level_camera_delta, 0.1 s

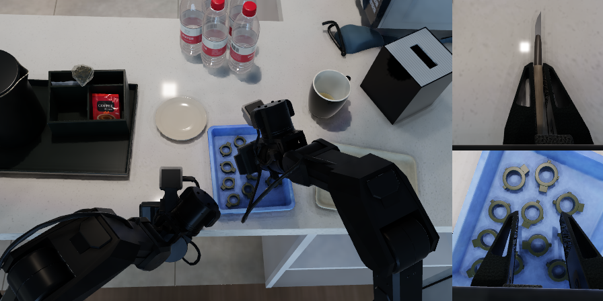R 115 824 441, -26 82 51, 89 1 45, 36. L -47 873 353, -6 66 75, 100 3 5, 9. Camera 885, 7 88 47, 100 -8 0

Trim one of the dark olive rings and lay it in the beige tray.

R500500500500500500499 L502462504509526492491
